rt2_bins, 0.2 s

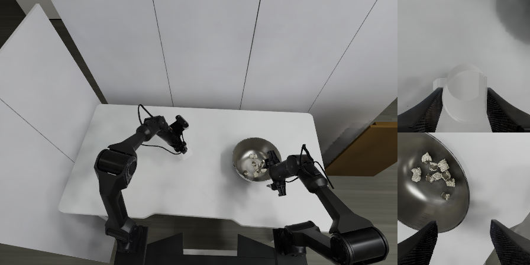R 208 -224 167, 21 21 -96, -96 -16 -24, 63. L 368 128 121, 12 -32 -94, -78 -62 12, 50. Camera -143 16 1044, 53 3 -85, 2 -100 -3

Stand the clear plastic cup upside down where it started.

0 125 125 122 113 129 133 121 129 132 118 134 128 130 141
